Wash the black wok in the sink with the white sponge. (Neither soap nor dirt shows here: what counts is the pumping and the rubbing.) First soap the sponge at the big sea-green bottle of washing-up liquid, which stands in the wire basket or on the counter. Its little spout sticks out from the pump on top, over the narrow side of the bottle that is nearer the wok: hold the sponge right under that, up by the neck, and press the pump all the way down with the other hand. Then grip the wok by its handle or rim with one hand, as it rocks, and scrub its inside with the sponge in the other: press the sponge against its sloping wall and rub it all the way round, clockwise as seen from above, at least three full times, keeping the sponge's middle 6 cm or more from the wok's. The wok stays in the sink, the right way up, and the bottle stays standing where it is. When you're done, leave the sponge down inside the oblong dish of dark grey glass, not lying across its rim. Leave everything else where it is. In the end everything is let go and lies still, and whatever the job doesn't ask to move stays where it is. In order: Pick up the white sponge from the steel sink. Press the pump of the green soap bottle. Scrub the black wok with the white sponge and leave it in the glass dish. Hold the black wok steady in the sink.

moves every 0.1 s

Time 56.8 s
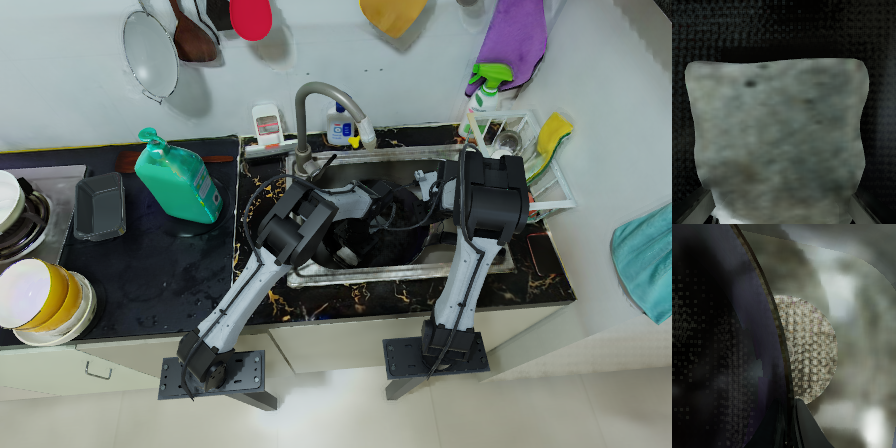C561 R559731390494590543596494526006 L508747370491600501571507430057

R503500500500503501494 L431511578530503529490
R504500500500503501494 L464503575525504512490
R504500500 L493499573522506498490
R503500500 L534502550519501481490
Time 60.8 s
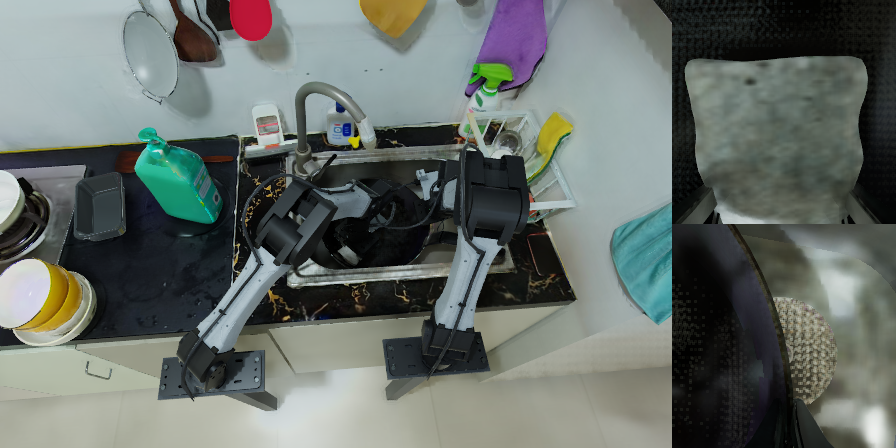C561 R559731390493590543597496524006 L509746370492600501571506430057

R502501499 L430513575530503531490
R502501499 L464506574525504513490
R502501499 L490500572522506499490
R502501499 L532498547519500481490
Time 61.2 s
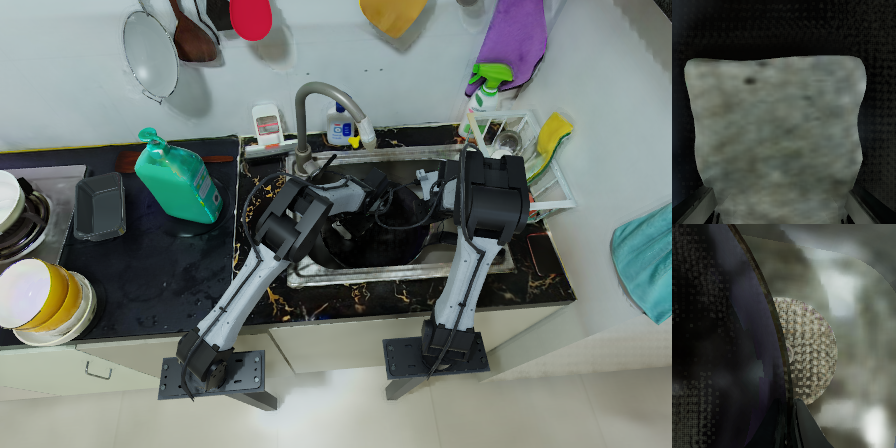C561 R559731390493590543597496524006 L508746392492595530569527433057

L565496523517495467490
L551501500507495475490
L525507482497496488490
L507505485495498496490
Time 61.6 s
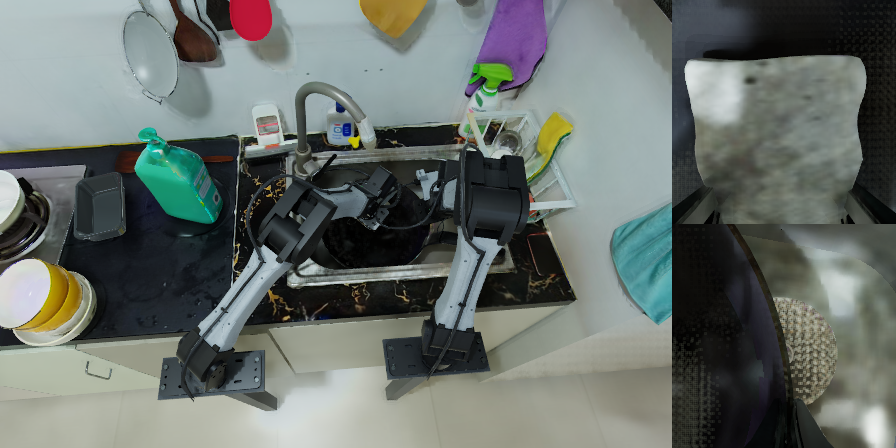C561 R559731390493590543597496524006 L522745398513590542577518438056

L499505491497498498490
L497505493
L496505493
L497502495
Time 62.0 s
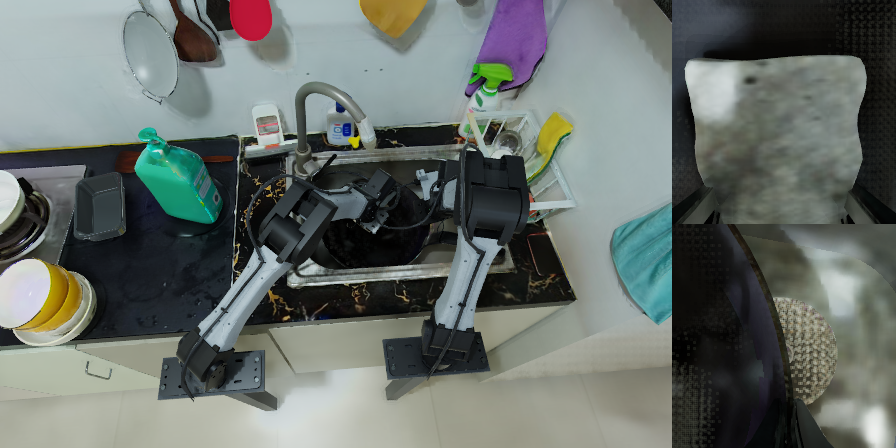C561 R559731390493590543597496524006 L521747396514591540578516439056

L499499498
L501496501
L502495502
L501495502
L501495502
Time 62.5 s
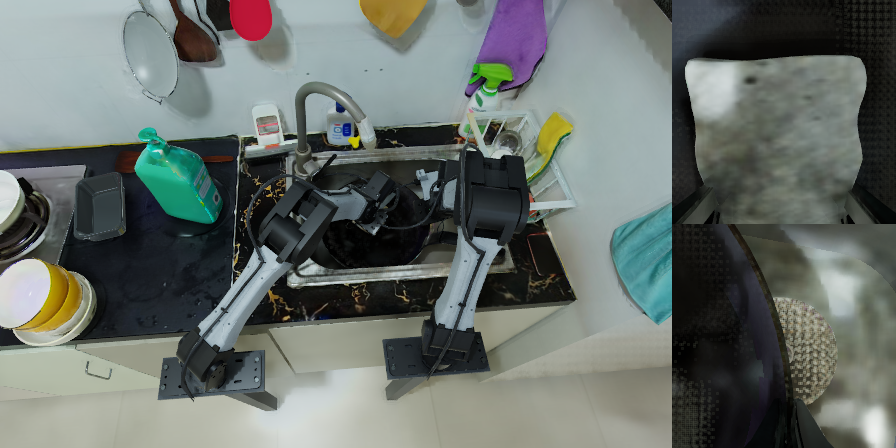C561 R559731390493590543597496524006 L521747395513591540578515439056

L501495502
L501495502
L501495502
L501495502
R500500499499500499527 L498481497
R500500499499500499527 L495467493
R498499500500501502518 L494455491
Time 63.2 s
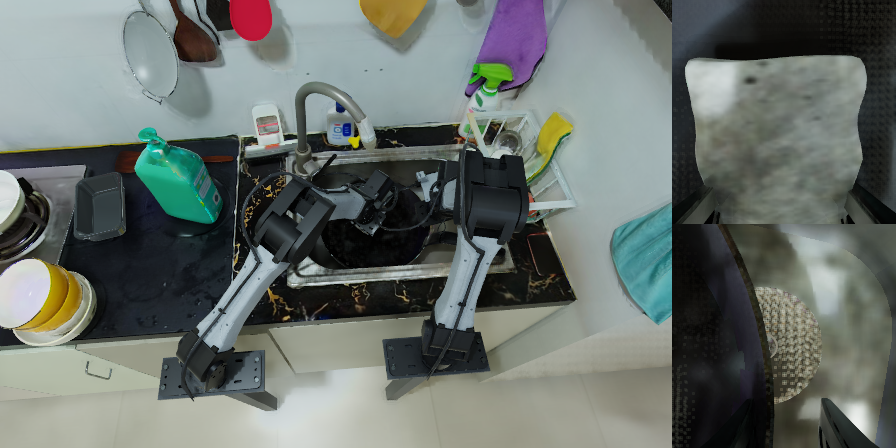C561 R562732389500591542596489525032 L519742393513591540578515439056

R492497502501501506500 L491456485503499499490
R490496502501500507500 L486465477503498499490
R491496502501500507500 L484478474502497499490
R492489503502501506500 L484481473502496500490
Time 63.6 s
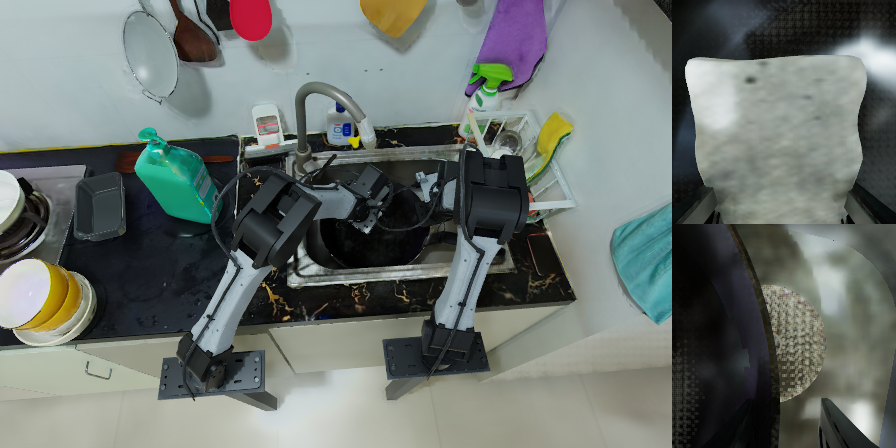C561 R561732389498591541596491525032 L515729387516589542579514441056

R494482504502501505500 L483478474502495500490
R497476505502501503500 L483474477503495500490
R499468509505500502500 L482470480503494500490
R500463514507500501500 L481469481503493500490
